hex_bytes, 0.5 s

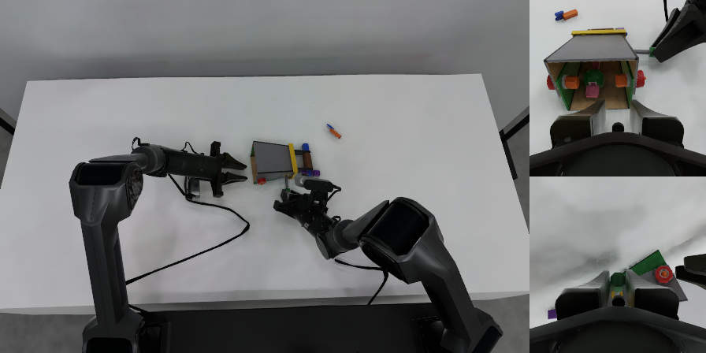R 43 924 326, -40 61 68, -87 -49 -7, 17. L -80 909 382, 82 57 8, 9 0 -100, 26. Camera 954, -2 93 38, 100 2 0

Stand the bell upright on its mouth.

7C880080E8067DA828C067F680E8067ED7FB7ECBFA
